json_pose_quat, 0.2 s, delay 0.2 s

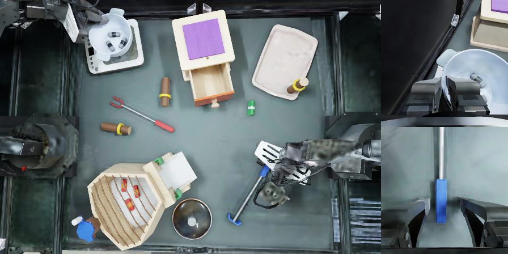R -56 -204 12, -22 16 -96, 55 84 1, 42. L 361 272 109, 30 -67 -67, -90 -43 2, 3. Camera -1 5 702, 9 3 -100, 0 -100 -3
{"right": {"position": [-0.056, -0.204, 0.012], "rotation": [0.128, -0.281, -0.950, -0.045], "gripper": 0.042}, "left": {"position": [0.361, 0.272, 0.109], "rotation": [0.225, 0.775, -0.487, 0.335], "gripper": 0.003}}

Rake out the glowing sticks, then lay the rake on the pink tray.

{"right": {"position": [-0.055, -0.207, 0.012], "rotation": [0.123, -0.277, -0.952, -0.045], "gripper": 0.000}, "left": {"position": [0.351, 0.215, 0.132], "rotation": [0.243, 0.699, -0.589, 0.324], "gripper": 0.000}}
